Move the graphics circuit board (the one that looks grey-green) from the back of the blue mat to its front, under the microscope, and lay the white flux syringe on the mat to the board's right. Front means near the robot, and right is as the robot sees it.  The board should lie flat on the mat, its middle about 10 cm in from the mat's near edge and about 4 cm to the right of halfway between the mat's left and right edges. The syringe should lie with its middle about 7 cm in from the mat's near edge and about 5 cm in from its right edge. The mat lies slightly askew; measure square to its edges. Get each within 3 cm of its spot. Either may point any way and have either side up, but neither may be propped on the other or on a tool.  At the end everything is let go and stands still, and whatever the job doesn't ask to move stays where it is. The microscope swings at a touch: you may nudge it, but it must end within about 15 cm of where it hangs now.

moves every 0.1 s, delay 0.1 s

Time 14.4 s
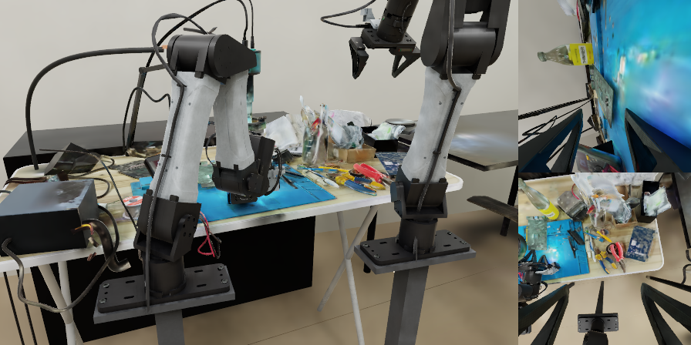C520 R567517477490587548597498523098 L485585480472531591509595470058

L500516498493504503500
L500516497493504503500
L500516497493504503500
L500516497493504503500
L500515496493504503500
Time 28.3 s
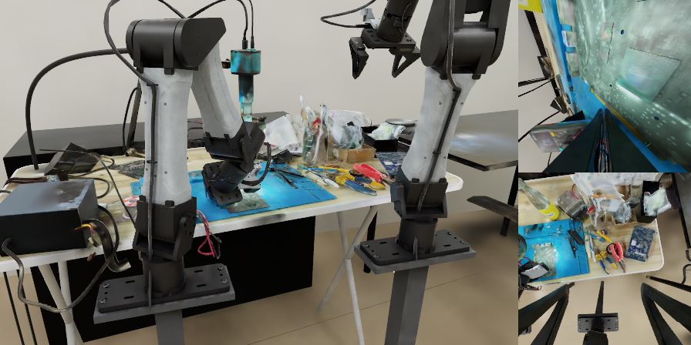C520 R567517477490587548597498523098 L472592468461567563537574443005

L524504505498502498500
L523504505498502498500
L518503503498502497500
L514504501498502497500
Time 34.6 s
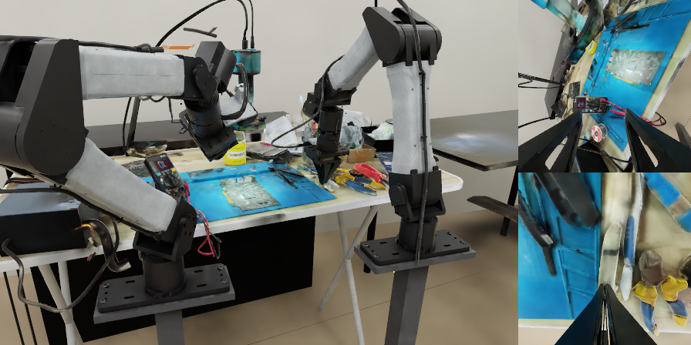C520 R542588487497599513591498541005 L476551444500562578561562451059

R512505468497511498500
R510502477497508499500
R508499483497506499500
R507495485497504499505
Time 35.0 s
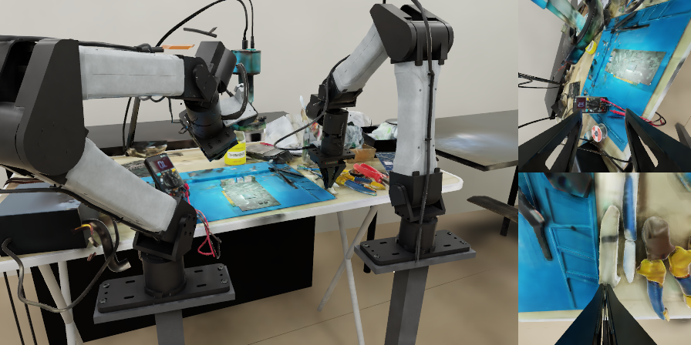C520 R544588481498599513594497535005 L476551444500562578561562451059

R507491485497503499505
R507490487498502499530
R506489491500502500527
R506493496501502501521
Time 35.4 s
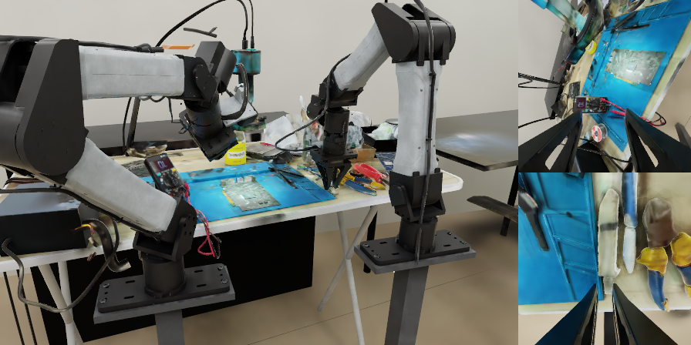C520 R545588478500600509594497534029 L476551444500562578561562451059

R506498498501502501507
R504505500
R503510501
R503514501
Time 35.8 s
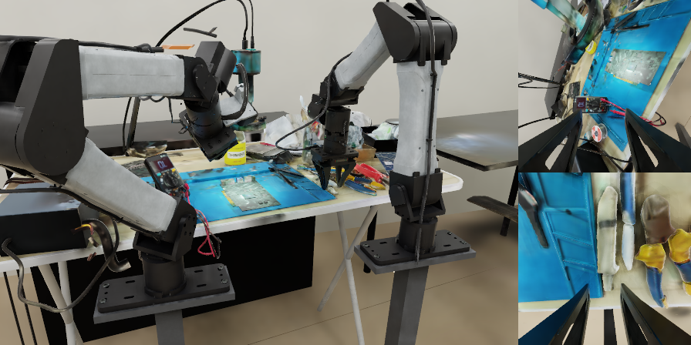C520 R545587478500600509594497533043 L476551444500562578561562451059

R503518501
R503514501
R502509501
R502505501
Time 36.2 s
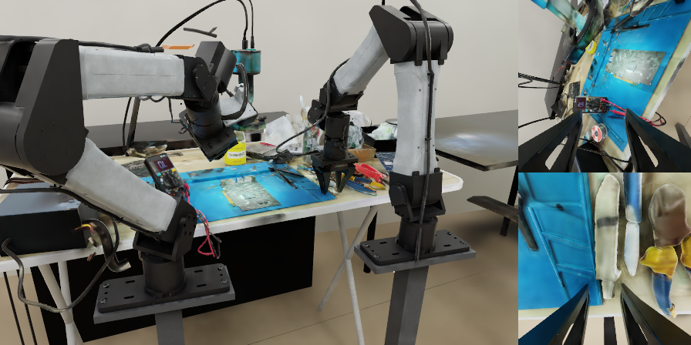C520 R546591478500600508594497533043 L476551444500562578561562451059

R502505501
R502505501
R502505501
R502505501
R502505501
R502504501502501501483
R502502501502501501483
R503502500502501500477
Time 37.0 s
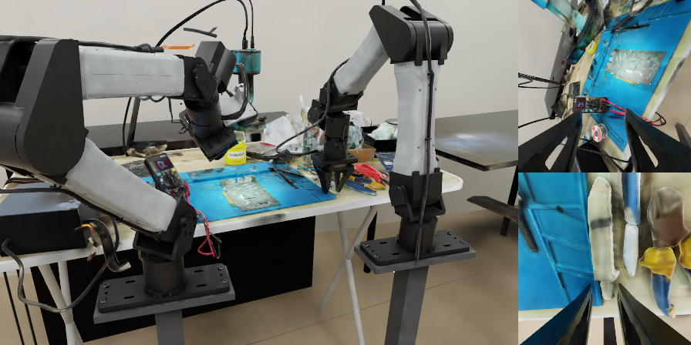C520 R546590478501600509594496533031 L476551444500562578561562451059

R500503498501501501486
R499503498500501502490
R500503497500501502491
R500503497500501502491
R500502497
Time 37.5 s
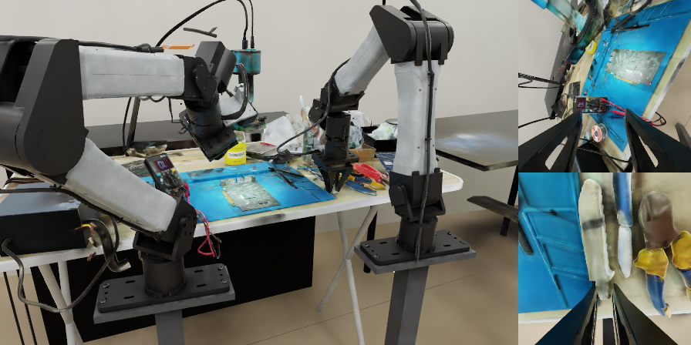C520 R547590479501599510595495532022 L476551444500562578561562451059

R499501497
R499496497
R499491497
R497483496
R494475495
R494476496
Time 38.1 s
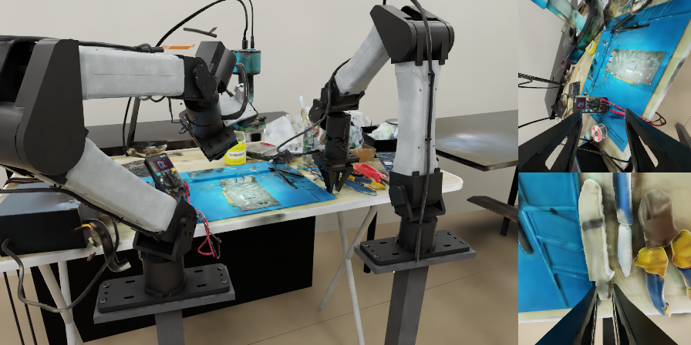C520 R547590478502600510595495532022 L476551444500562578561562451059

R493479498
R497486500
R499490500
R498490502
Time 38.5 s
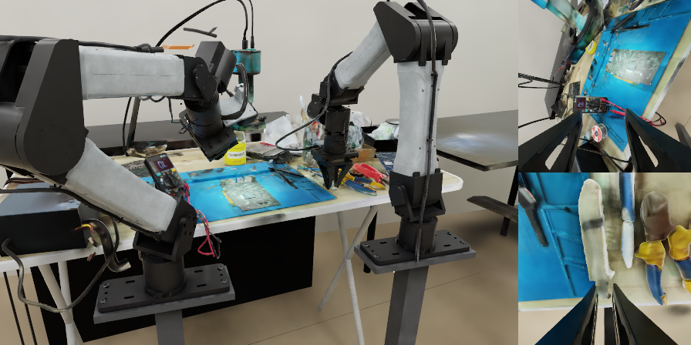C520 R546587477501600509594496533022 L476551444500562578561562451059

R498490503
R498490503
R498492503
R499496501
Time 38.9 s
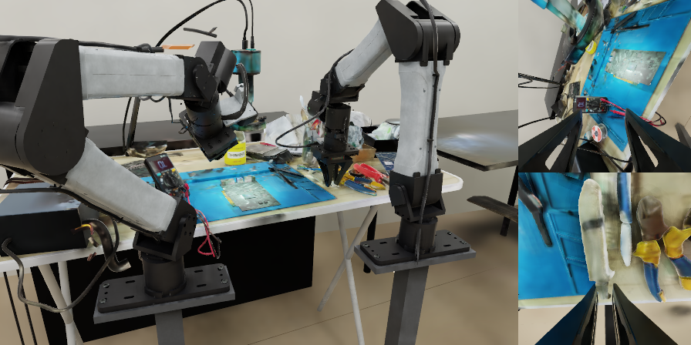C520 R545585478500599510595497532022 L476551444500562578561562451059

hold
hold
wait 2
R494500496500504500490
R488499492500509500490
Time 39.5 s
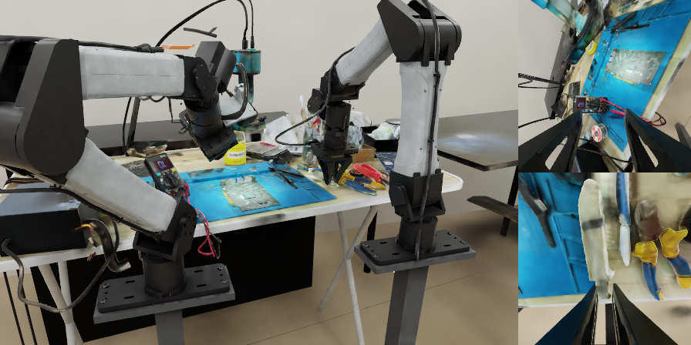C520 R545584478500599511595497531022 L476551444500562578561562451059

R481502488500512500490
R479505485500514499490
R484510487500512499490
R489515489500510499490
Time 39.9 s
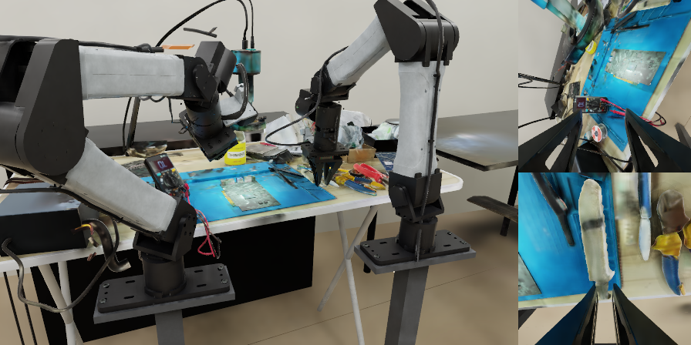C520 R538584474499599510597498524022 L476551444500562578561562451059

R497518493500508498490
R500519496500506498490
R501519499501504498490
R503520500500503497490
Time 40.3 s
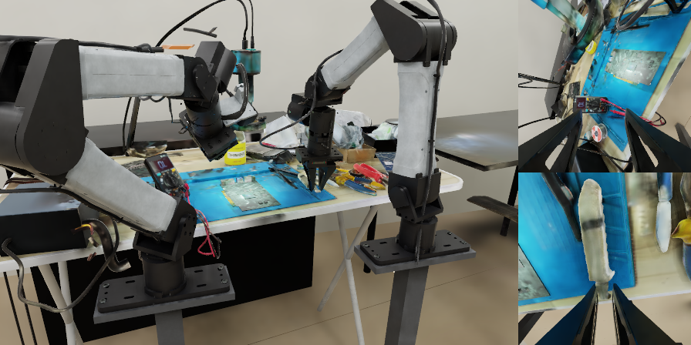C520 R535586471499599510598499518022 L476551444500562578561562451059

R504517500500502497490
R505514500500501497490
R506512500500500497490
R506511499499500496490
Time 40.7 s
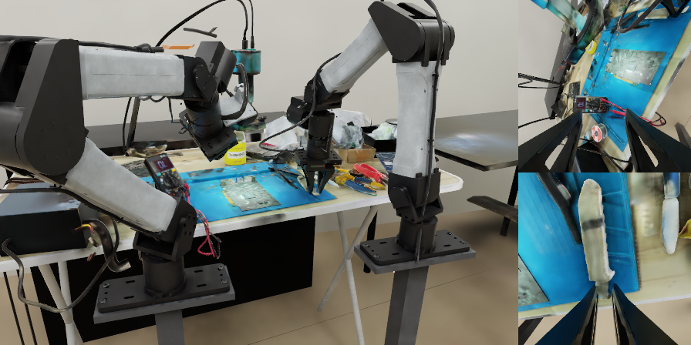C520 R534588471498599511599500516022 L476551444500562578561562451059

R506511499499500496490
R506511499499500496490
R505510498499500497490
R504506499
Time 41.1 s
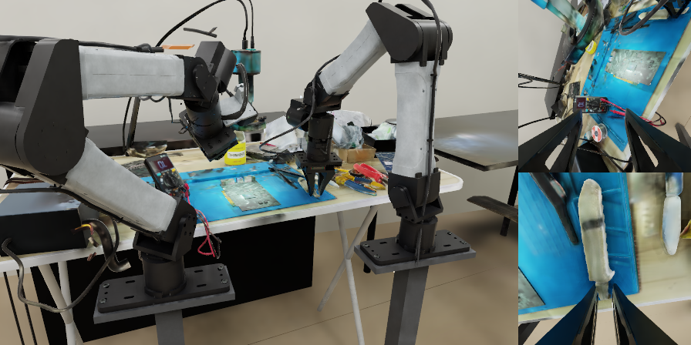C520 R535589471500599510599498516022 L476551444500562578561562451059

R502503500
R502502500500500499514
R502502500500500499511
R502499499500500499515
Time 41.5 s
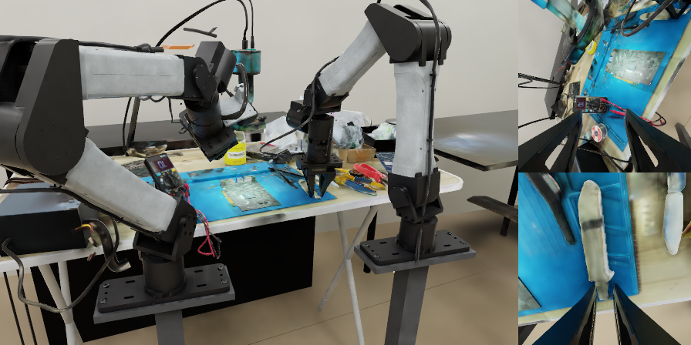C520 R535590471501599510599497516029 L476551444500562578561562451059

R500495499500500500507
R501485498500500500506
R500474498
R505454493505499503500
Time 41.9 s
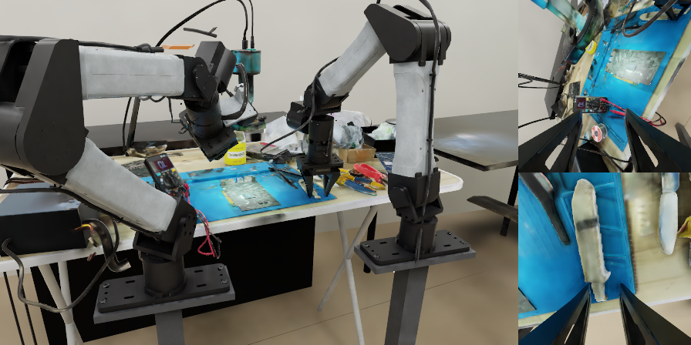C520 R536590471503599510599495516041 L476551444500562578561562451059

R510435490510498504500
R516430485514497505507
R522437480515496504507
R523455479512495502506
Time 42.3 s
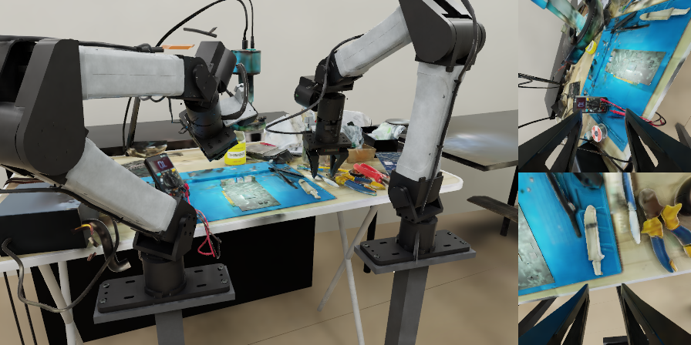C520 R539573469498597523599498517046 L476551444500562578561562451059

R523469478509496500500
R516483484504497499500
R509491491
R504495495
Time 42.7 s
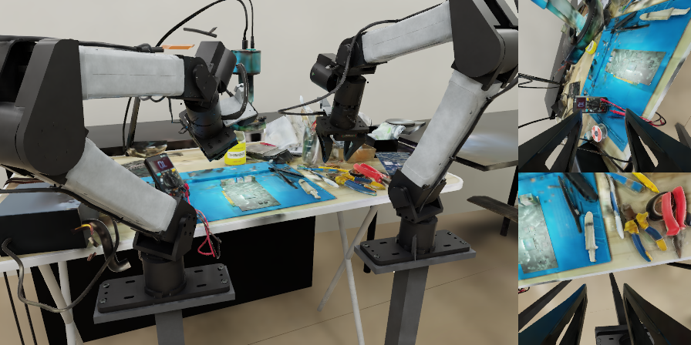C520 R544563463496595532598497520050 L476551444500562578561562451059

R503496497
R502496497
R502496497
R501496498
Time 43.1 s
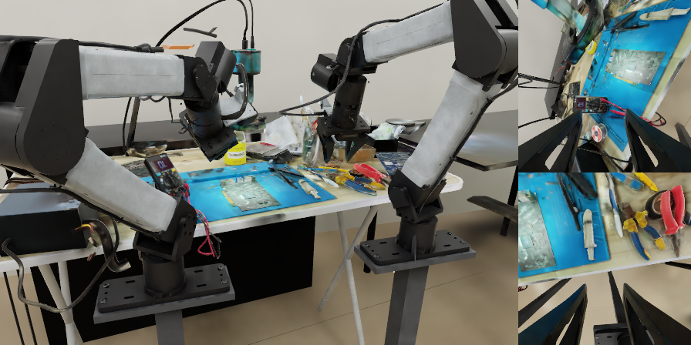C520 R545564462497595531598496520050 L476551444500562578561562451059

R501496499
R500497500
R499498500
R499499500
